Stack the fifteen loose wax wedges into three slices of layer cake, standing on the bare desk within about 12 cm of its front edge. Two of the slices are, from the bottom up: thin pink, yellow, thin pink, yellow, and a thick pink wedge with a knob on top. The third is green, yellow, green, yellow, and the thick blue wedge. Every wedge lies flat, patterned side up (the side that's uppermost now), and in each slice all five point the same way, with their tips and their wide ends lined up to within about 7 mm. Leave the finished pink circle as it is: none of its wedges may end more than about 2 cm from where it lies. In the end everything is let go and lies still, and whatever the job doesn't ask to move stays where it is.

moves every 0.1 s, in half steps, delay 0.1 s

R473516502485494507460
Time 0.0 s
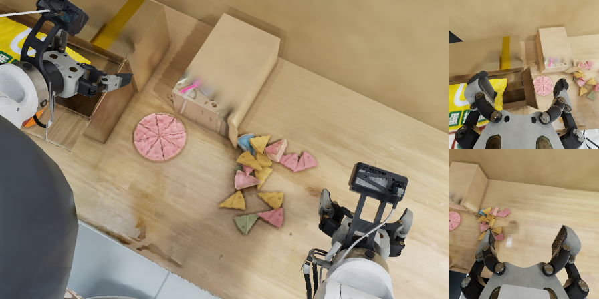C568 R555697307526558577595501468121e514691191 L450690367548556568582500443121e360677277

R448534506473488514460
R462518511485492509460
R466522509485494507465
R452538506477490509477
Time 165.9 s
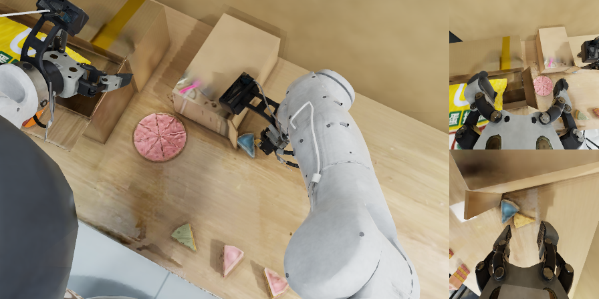C568 R523736350480595523563495578055e532633269 L450690367548556568582500443121e360677277

hold
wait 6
R498506501504498507500
R498510501507498515500
R505514497506500513500
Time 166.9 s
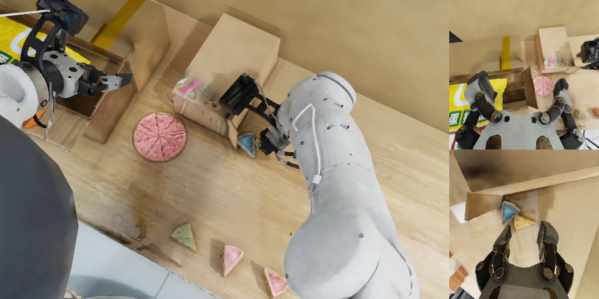C568 R522736351476594525562495579055e532635268 L450690367548556568582500443121e360677277

R505514501504500507500
R499514503
R498512501
R497512502
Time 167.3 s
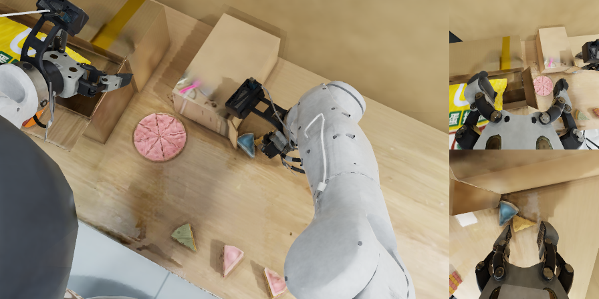C568 R522739351471592527562496579055e532638268 L450690367548556568582500443121e360677277

R498510504
R498506501500502500480
R499502498500500500480
R499500498500500500487
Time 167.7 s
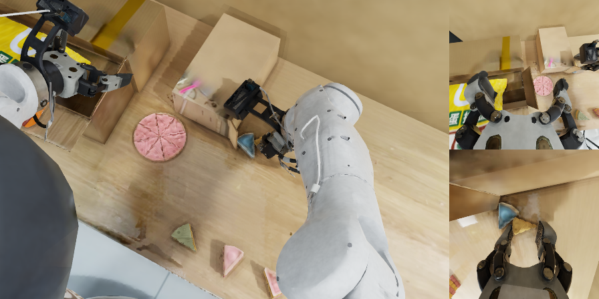C568 R522741351471592527562496578046e531640268 L450690367548556568582500443121e360677277

R500500500500500500493
R500498500500500500493
R502498499500500500493
R500474500
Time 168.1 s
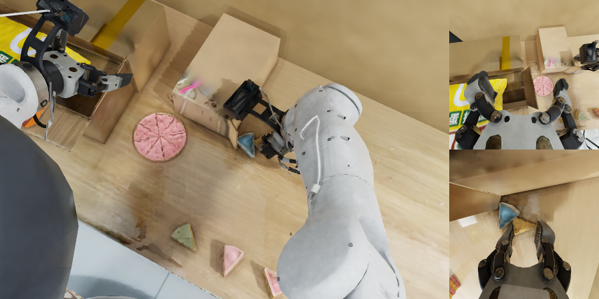C568 R521741351471592527562496579043e532639268 L450690367548556568582500443121e360677277

R503448501
R490444487500516500490
R477460470500532500490
R455474445498532504490
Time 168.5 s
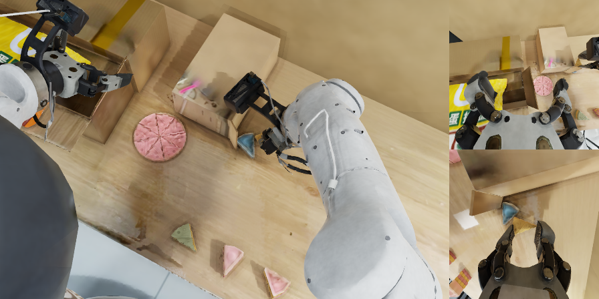C568 R521733350475592530569495572043e538630266 L450690367548556568582500443121e360677277

R449480440499530503504
R462486453499522503500
R460488450499522503490
R461488447500530500490
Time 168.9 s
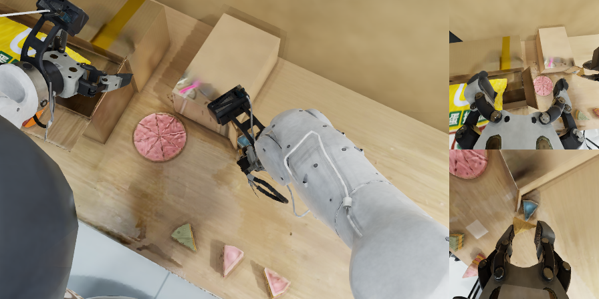C568 R514731340481592535583496556043e546620262 L450690367548556568582500443121e360677277

R463490459497518502504
R464490461499520503500
R466490453500534500490
R463494459498520504490
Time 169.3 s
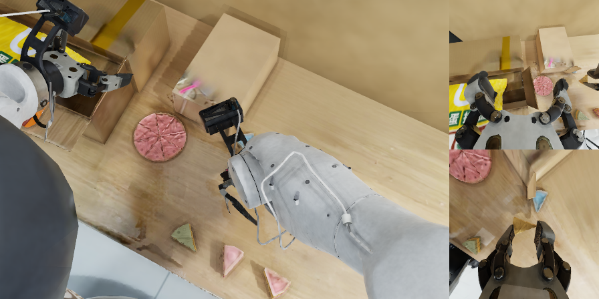C568 R508729331489592538592495538043e548618260 L450690367548556568582500443121e360677277

R465494465499520503504
R470496458500532500500
R453500442499534503490
R455500445499536503490
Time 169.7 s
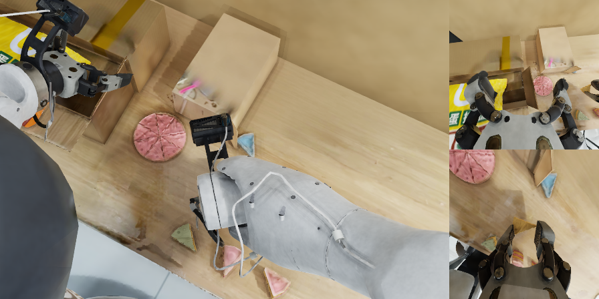C568 R502728323497592539598495518043e550620259 L450690367548556568582500443121e360677277

R456500447498536504504
R457500453498534504500
R461502456500536504490
R461504456500538504490
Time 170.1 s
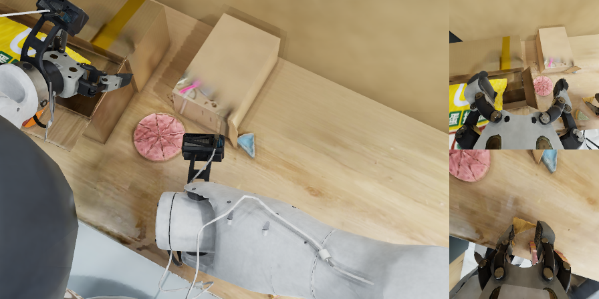C568 R495728314507592539600496492043e549628259 L450690367548556568582500443121e360677277

R476500461501538497504e442458547
R480498463500540496500e448480538
R481500465500542496490e461506524
R477502467499538498490
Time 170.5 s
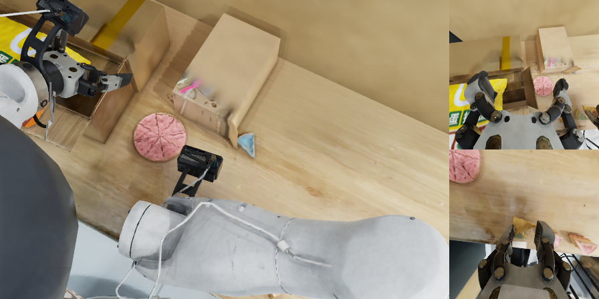C568 R490729307517592536593497464043e541625265 L450690367548556568582500443121e360677277

R480502479498520501504
R486502488499520503500e469484519
R490502487500528500490e456470524
R496498493501520497490
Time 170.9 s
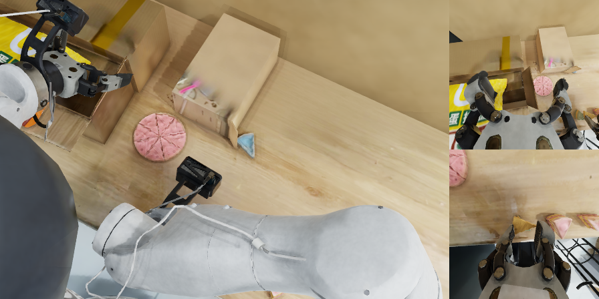C568 R487730302523592531584497446043e536626268 L450690367548556568582500443121e360677277

R496498493502520499504
R495500491500526500500e464482515
R489502490500524500490e461480517
R495500496501526497490
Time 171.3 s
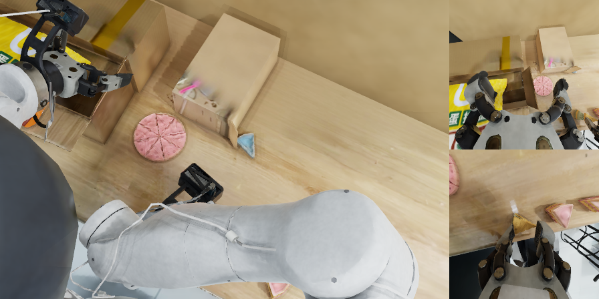C568 R485730299528592526573497432043e530624271 L450690367548556568582500443121e360677277

R498504492499532498504
R494504494500520500500
R495502499500506500490
hold
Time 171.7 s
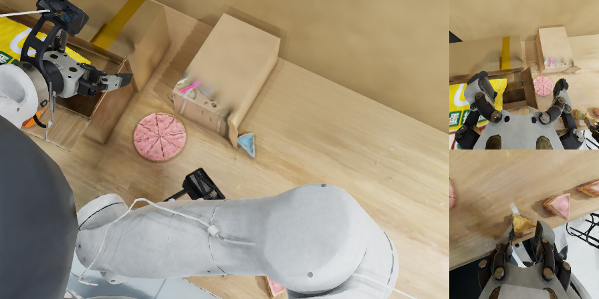C568 R485731298533592521561496421043e526624272 L450690367548556568582500443121e360677277

R498498501501500502504
hold
R499500498498500501490
hold
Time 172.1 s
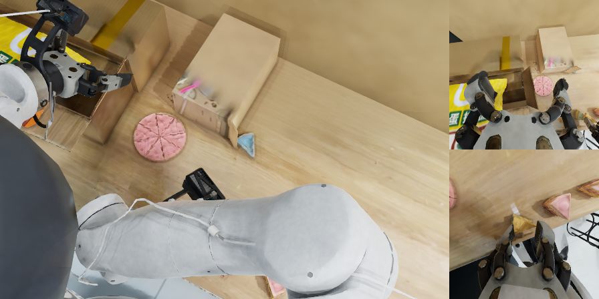C568 R485731299533592522561497421043e526624272 L450690367548556568582500443121e360677277

R497498499500500500504
hold
R499498498498500501490
R499500498
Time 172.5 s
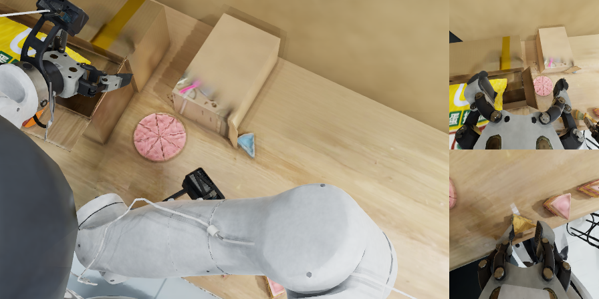C568 R485731299533592522561496421043e525624273 L450690367548556568582500443121e360677277

R499500498500500500504
hold
R499498498500500500490
hold
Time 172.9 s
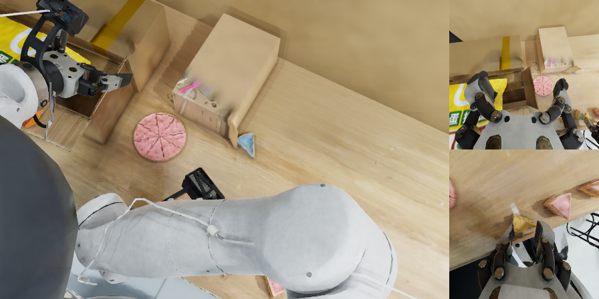C568 R485731299533592522561496421043e525624273 L450690367548556568582500443121e360677277

R499500498498500501504
R497504502
R494506506498500501490
R494508509
